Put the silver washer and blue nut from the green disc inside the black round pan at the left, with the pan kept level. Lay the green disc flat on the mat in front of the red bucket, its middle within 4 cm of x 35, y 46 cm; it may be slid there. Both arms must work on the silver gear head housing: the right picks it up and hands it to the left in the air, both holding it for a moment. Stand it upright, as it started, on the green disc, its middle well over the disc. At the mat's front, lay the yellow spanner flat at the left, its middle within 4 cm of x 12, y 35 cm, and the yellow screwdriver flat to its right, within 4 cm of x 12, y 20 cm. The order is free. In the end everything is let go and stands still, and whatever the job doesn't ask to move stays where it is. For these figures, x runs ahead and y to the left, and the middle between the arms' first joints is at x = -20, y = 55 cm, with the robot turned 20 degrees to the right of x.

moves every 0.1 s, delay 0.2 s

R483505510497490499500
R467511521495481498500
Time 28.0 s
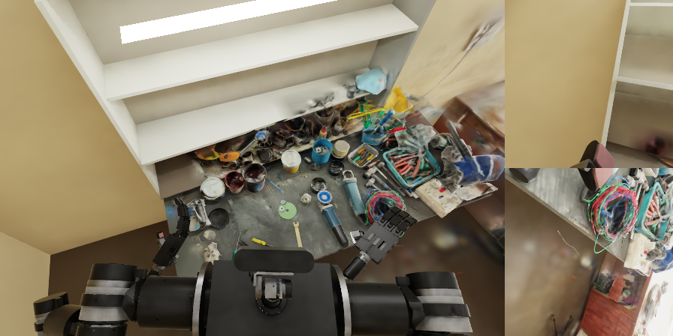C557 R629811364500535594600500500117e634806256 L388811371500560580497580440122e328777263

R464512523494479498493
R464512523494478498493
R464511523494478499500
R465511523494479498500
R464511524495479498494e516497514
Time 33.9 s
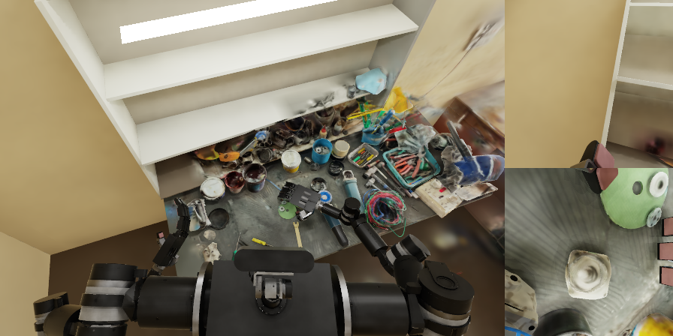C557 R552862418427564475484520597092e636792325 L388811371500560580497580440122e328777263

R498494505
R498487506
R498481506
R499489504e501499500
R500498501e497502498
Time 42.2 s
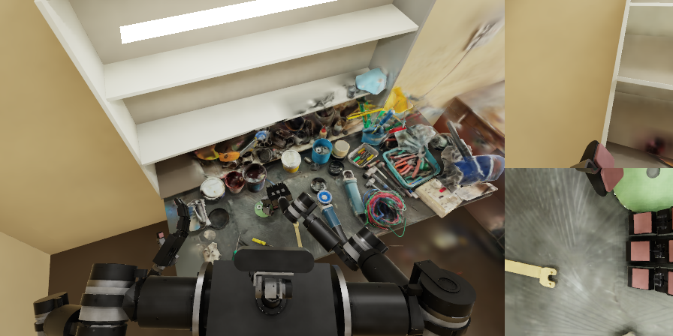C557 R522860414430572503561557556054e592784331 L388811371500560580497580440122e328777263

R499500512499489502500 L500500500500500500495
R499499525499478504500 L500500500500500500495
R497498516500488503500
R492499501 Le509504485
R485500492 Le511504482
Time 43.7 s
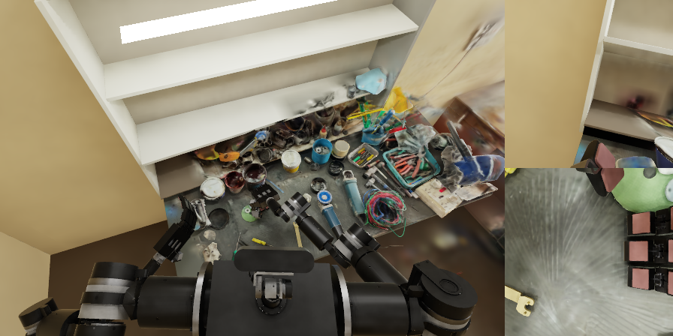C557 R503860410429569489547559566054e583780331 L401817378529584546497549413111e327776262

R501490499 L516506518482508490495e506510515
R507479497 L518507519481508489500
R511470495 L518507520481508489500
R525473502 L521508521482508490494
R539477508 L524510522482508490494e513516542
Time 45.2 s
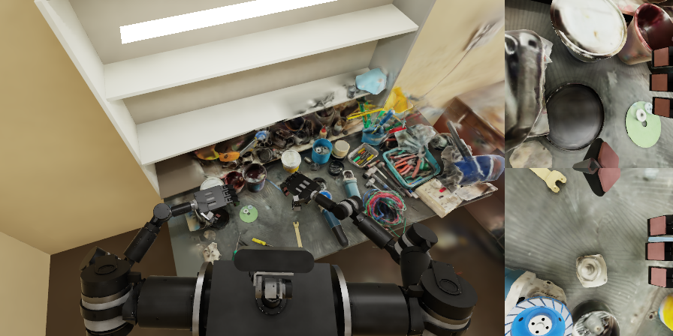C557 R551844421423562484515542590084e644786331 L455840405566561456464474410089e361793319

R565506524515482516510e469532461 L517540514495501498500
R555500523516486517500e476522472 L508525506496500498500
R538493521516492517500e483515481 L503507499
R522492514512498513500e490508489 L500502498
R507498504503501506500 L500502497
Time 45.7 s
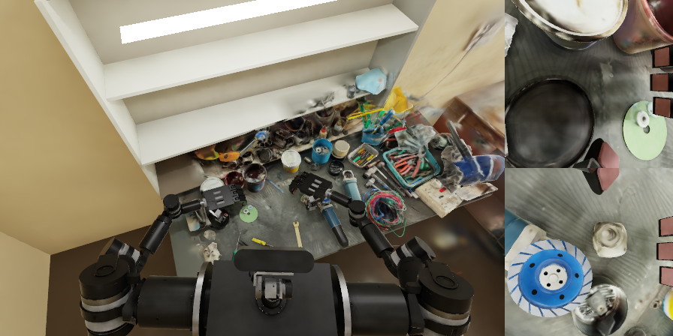C557 R568847426422558477495532595092e639793323 L462852411566557452462471412088e373794326

L500503497
L500503497
L500502498
hold
hold
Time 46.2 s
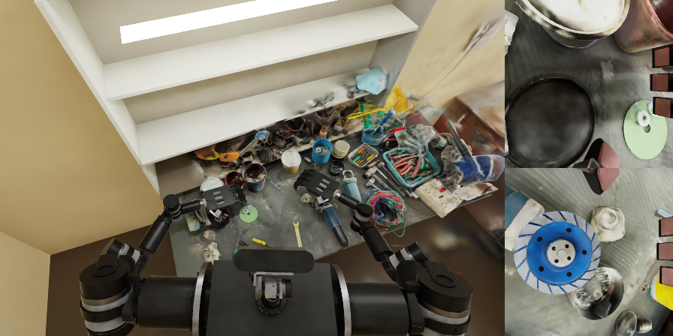C557 R570847427419554479495529596092e637795320 L462852410567557452462470413088e373794325

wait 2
L501500501501500501500
L501501501503501502500
L501501501503502502500
L501501502502502501500
L501501502502502501500
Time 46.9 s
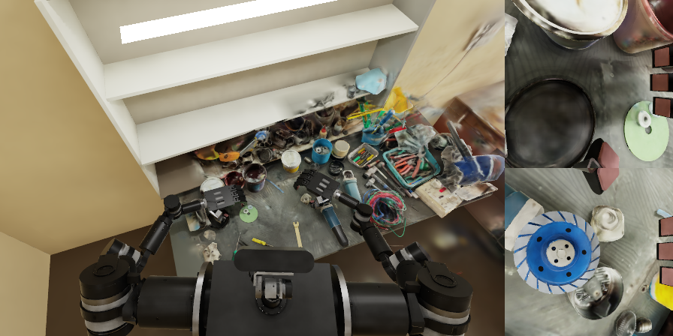C557 R570846427419554479495529596092e637795320 L462852410565559452461472412088e373794326

L501501502502502502500
L500501502503502502500
L501501502503502501500
hold
L501501501501502501500
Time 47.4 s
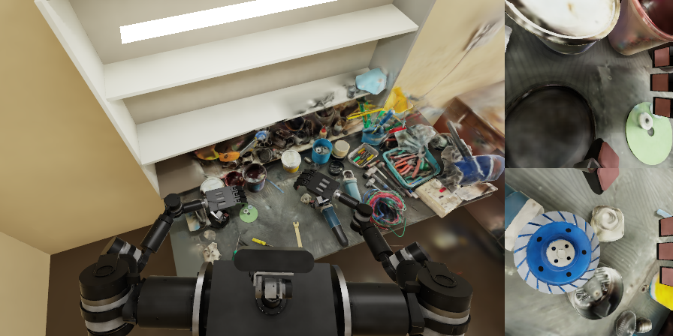C557 R570846427419554479495529596092e637795320 L462853411561563453458475412088e374793327

L500501502502502502500
L501500503503502502500
L501501502503502501500
L501501501502502501500
L501501502502502502500
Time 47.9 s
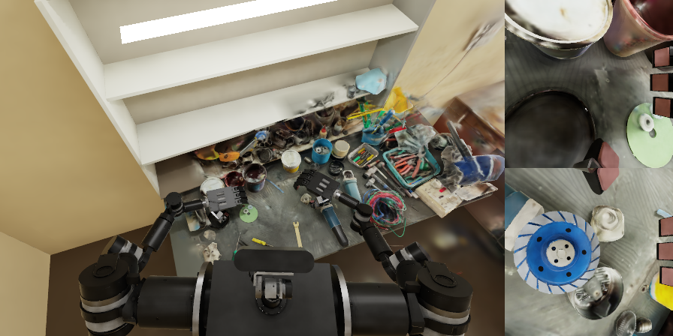C557 R570846427419554479495529596092e637795320 L463854412558567453456478413088e375793329

L501501502503502502500
L501501502503502501500
hold
L500501501501501501500
L500501501502502502500
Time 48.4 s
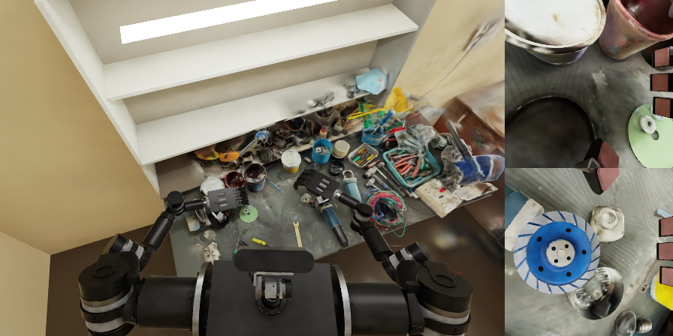C557 R570846427419554479495529596092e637795320 L463854413555570455453481414088e376792330

L501501502502502501500
L501501502502502501500
L501501502502502502500
L501502502503502502500
L501501502503502501500
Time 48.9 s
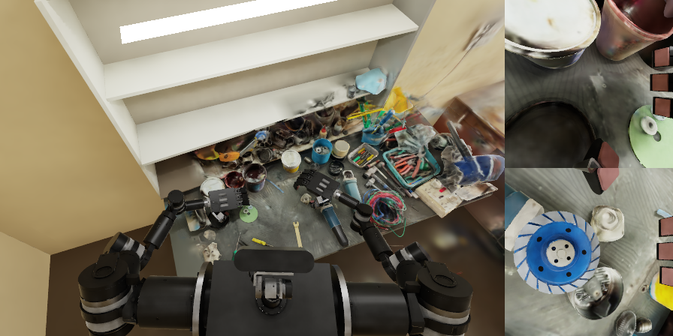C557 R570846427419554479495529596092e637795320 L464855414551573455451482415088e377792331

L501501501502502501500
L501501501
L500502501501501501500
L500502501
L500502501
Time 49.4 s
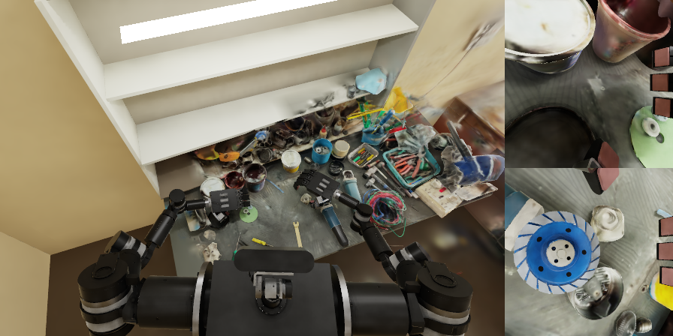C557 R570846427419554479495529596092e637795320 L464856415548576457449485416088e378791332

L500502501
L500502500501501500500
L501502500
L501502500
L500502501501500501500
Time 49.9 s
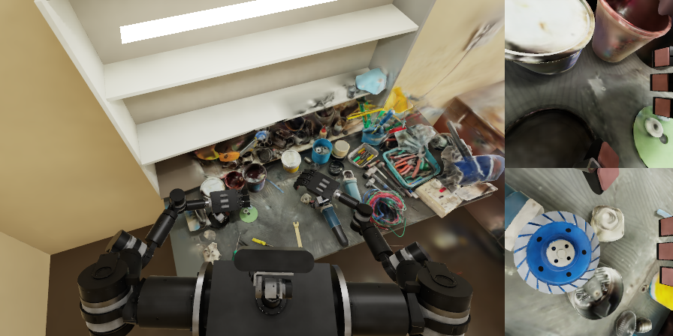C557 R570846427419554479495529596092e637795320 L464857415548577457448486416088e379791333

L500503501
L500503500
L500502500500501500500
L501502500
L501502500
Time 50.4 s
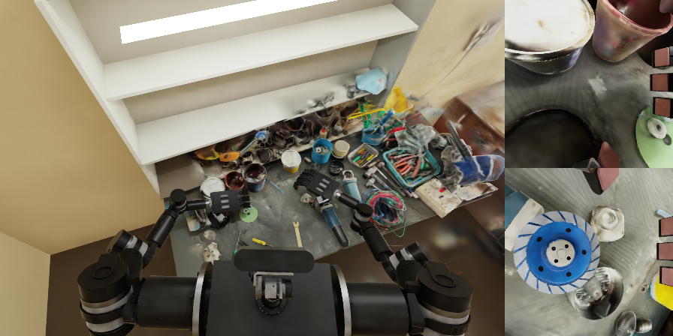C557 R570846427419554479495529596092e637795320 L464858415547577457447486416088e380791333

L500502500
hold
L500502500
L500500500
L500500500
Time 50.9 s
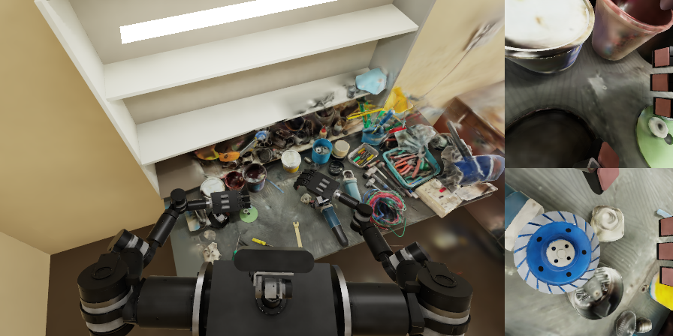C557 R570846427419554479495529596092e637795320 L464859415547578458447486416088e381791333

hold
hold
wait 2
L500499499
L500498498
L501499493
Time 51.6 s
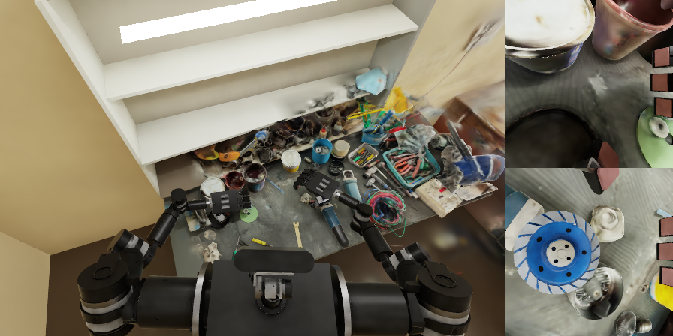C557 R570846427419554479495529596092e637795320 L464859415547577457447486416088e380791332

L502500488
L502501485
L502500484
L502500484
L502500483
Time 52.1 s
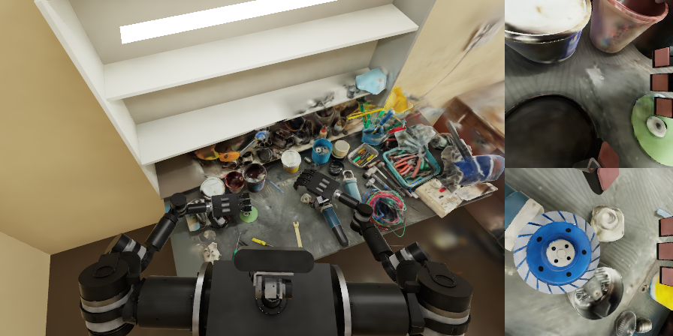C557 R570846427419554479495529596092e637795320 L465859409547577457447486416088e377794328

L502500484
L502501486
L501501490
L501501492
L500501496
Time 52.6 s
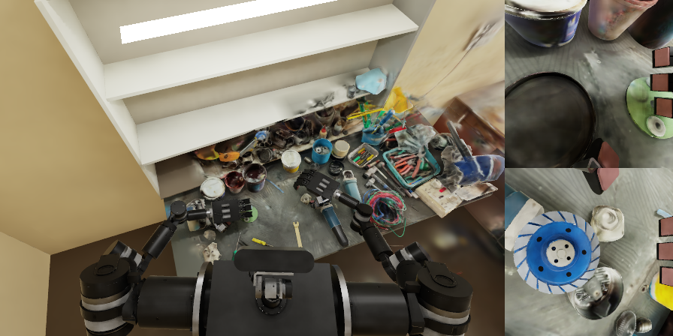C557 R570846427419554479495529596092e637795320 L466859402547577457447486416088e374796322

L500501499
hold
hold
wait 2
L501496488
L503492476
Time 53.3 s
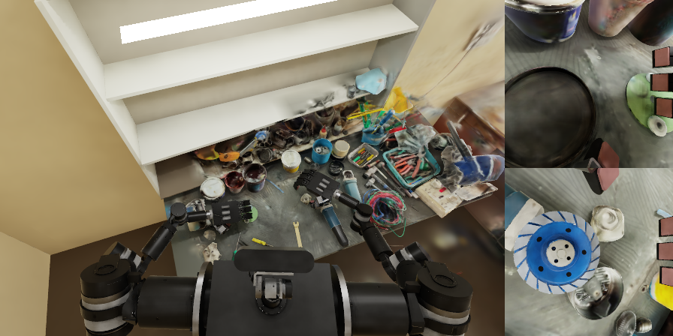C557 R570846427419554479495529596092e637795320 L466859400547577457447486416088e372797319

L503492477
L504491481
L503495508501498500500
L501500533501497500500
L502499541500497500500
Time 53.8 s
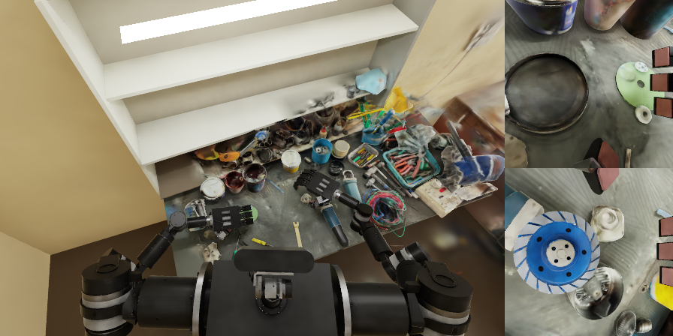C557 R570846427419554479495529596092e637795320 L468855394547578458448486416088e370797317

L502498541500497500500
L502499541500496500500
L503499541500496500500
L502504527
L501509514
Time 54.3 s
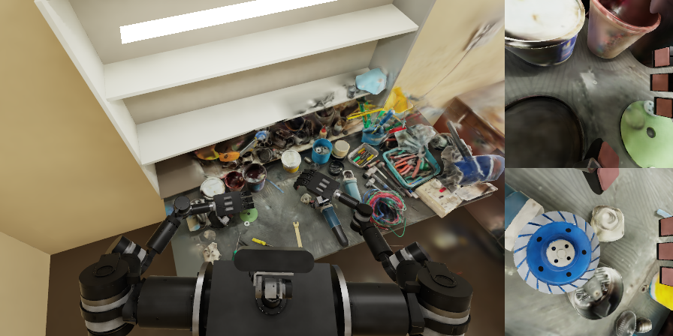C557 R570846427419554479495529596092e637795320 L469856416550578462454486412088e379794328

L501507505
L501503501
L501502496
L502501493
L502501491
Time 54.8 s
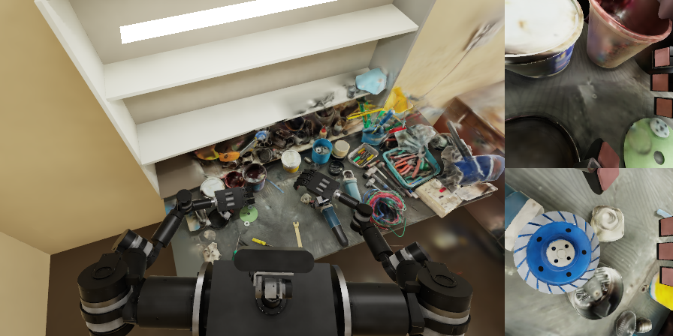C557 R570846427419554479495529596092e637795320 L470858419550578462454486412089e384792332

L502500490
L502500490
L502501490
L501502494
hold
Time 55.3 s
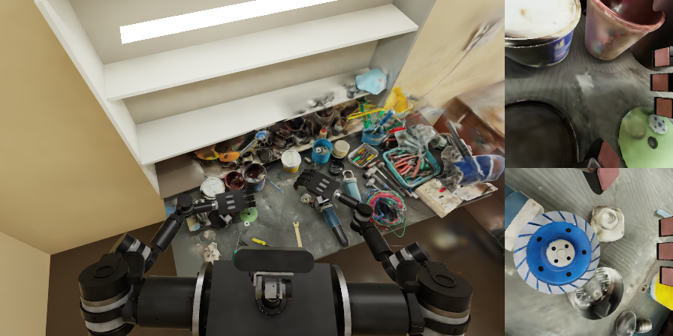C557 R570846427419554479495529596092e637795320 L471859414550578462454486412088e382794329

hold
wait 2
L501500495
L502500491
L502500487
L503500484
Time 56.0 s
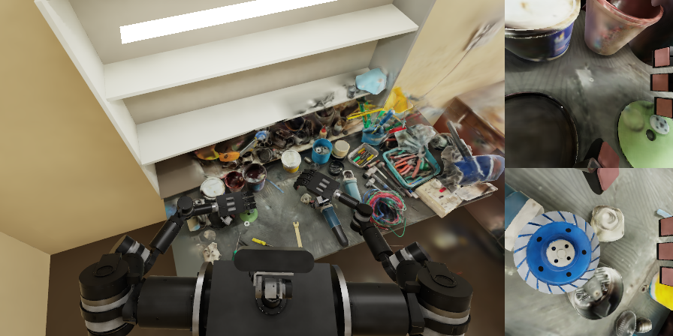C557 R570846427419554479495529596092e637795320 L471859412550578462454486412088e381795326

L503501484
L503501484
L503501486
L502501488
L501500491
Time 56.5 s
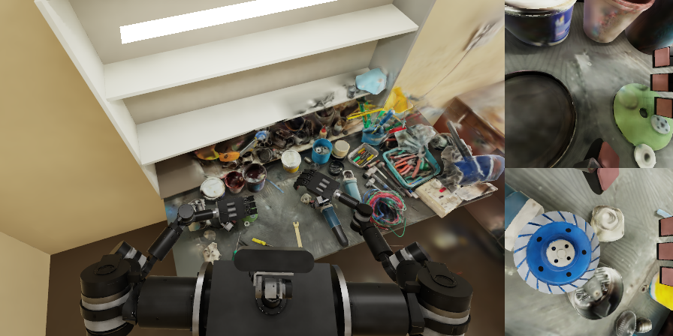C557 R570846427419554479495529596092e637795320 L473859403550578462454486412088e378798321

L501500493
L501497497
L500495501
L505488503502494496489
L512483502503488492489
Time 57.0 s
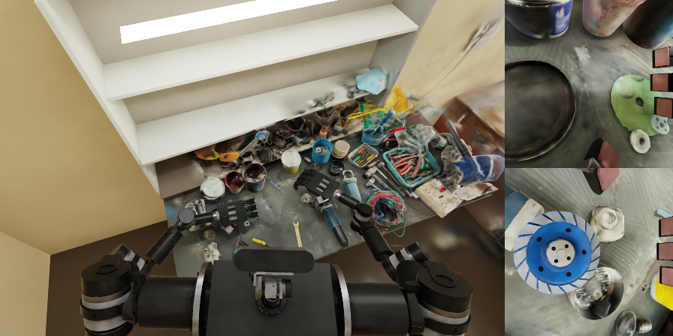C557 R570846427419554479495529596092e637795320 L474856401552577463456488411082e379800314

L517497498504484489486
L521510498505481486483
L522515495503481485485
L523515496502481484483
L514509496500489490500
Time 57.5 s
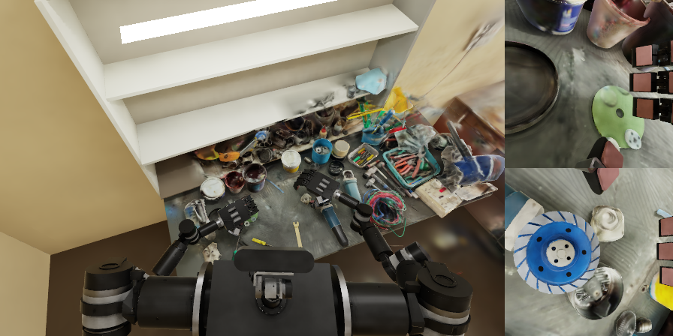C557 R570846427419554479495529596092e637795320 L483857402575565492486504401044e389805301

L505503497498497497500
hold
hold
hold
hold
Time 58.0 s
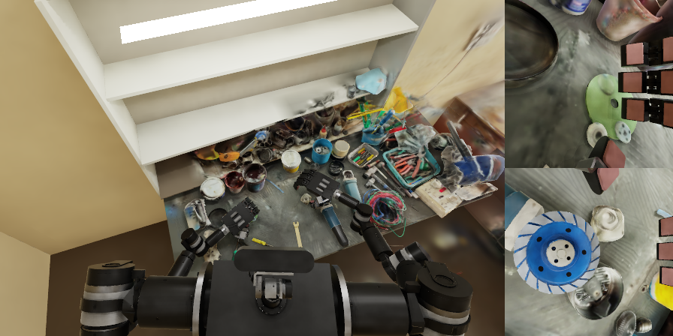C557 R570846427419554479495529596092e637795320 L485859401580561497492505400050e401807292

L499501499502498498515
L498503498503496497515
L498505496503495496519
L498505496503495496515
L500508498501498497500
L501511499e515497503
L500509501e516497502
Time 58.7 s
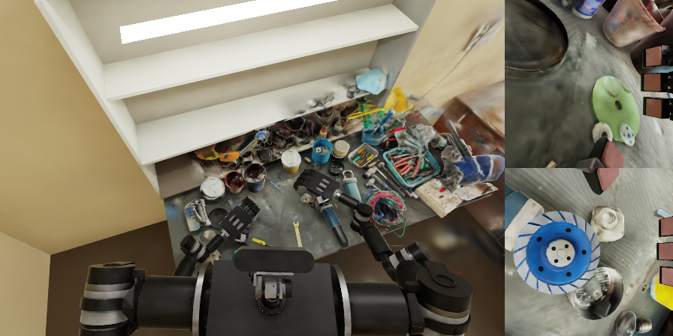C557 R570846427419554479495529596092e637795320 L485861400583556504499510401074e406807290

L501506501
L501502504
L501500507
L501500508
L501500507e509497506
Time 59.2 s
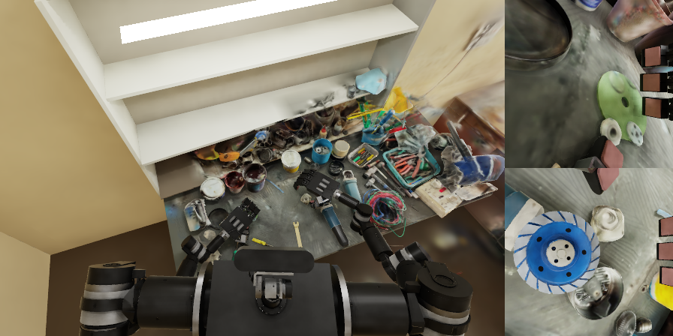C557 R570846427419554479495529596092e637795320 L485864402583556504499510400075e411805293

L501500507e509497505
L501500507
L501500504
L500499502
L500500499
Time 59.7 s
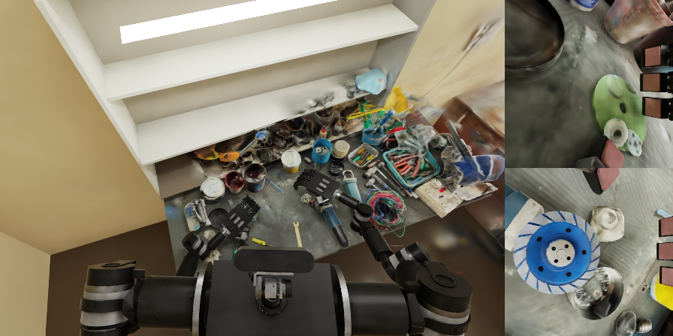C557 R570846427419554479495529596092e637795320 L485864405583556504499510401075e413804295

L500500496
L500500497e506499494
Le506499497
hold
hold
